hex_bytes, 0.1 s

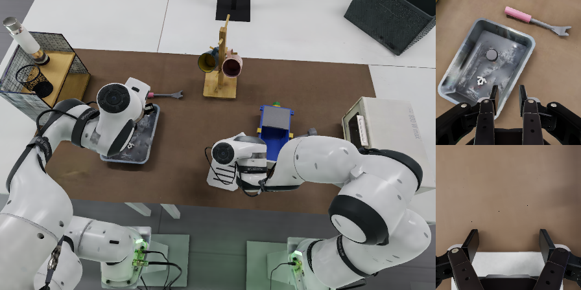R 71 1036 449, 12 89 43, 97 -1 -25, 76. L -279 794 472, -16 90 41, 93 0 37, 30. Camera 1045, 1 91 41, 100 -1 0

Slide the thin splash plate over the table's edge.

7C98077F380080080020F800800800800800800A7B
